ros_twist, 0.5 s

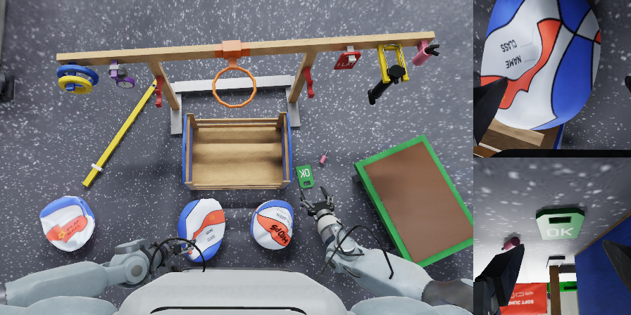R 316 -274 49, 75 14 -64, -18 98 0, 74. L 133 182 111, 20 -28 -94, -8 95 -30, 101. Camera 155 -8 1213, 24 1 -97, 0 -100 -1

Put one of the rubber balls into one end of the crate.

right_twist: {linear: {x: 0.000, y: 0.000, z: 0.000}, angular: {x: 0.00, y: 0.00, z: 0.00}}
right_gripper: {position: 0.074}
left_twist: {linear: {x: 0.011, y: -0.016, z: -0.054}, angular: {x: 0.01, y: 0.00, z: -0.01}}
left_gripper: {position: 0.101}
